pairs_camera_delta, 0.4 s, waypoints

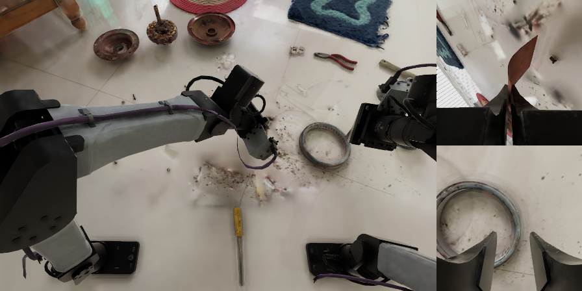R 385 -22 537, 13 -18 97, 98 19 -9, 41. L 99 -98 556, 61 -3 79, -62 60 50, 3. Camera 551, 0 -41 -91

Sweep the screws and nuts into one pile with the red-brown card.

R: position x=+0 y=+0 z=+0 grip=-1 | L: position x=-3 y=+10 z=+33 rotation rx=+1.4 ry=-0.9 rz=-0.7 grip=-3
